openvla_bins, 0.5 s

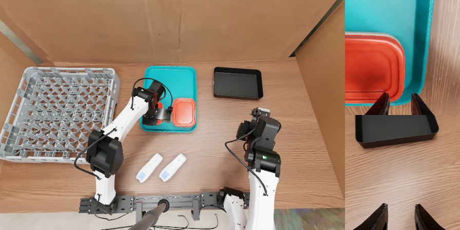R 307 37 747, 20 -38 90, 97 23 -12, 21. L -99 26 908, 0 38 93, -4 93 -38, 21. Camera 945, -1 -37 -93

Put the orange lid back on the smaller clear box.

128 128 128 128 128 128 60 129 135 142 128 128 128 60
